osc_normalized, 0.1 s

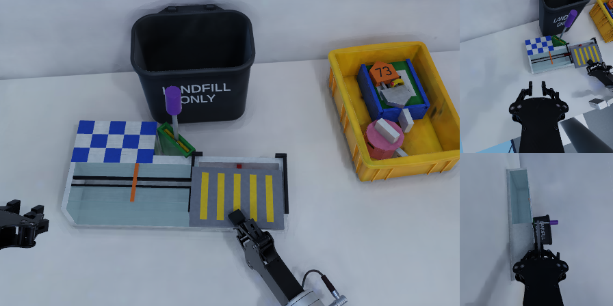R 483 -42 80, 85 52 4, -1 -7 100, 6. L 451 213 207, 62 -16 -77, -25 -97 -1, 23. Camera 203 -19 744, 51 -2 -86, -4 -100 0

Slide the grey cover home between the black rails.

[0.002, -0.010, 0.003, 0.000, 0.000, 0.000, 1.00, 0.000, 0.000, 0.000, 0.000, 0.000, 0.000, 0.33]
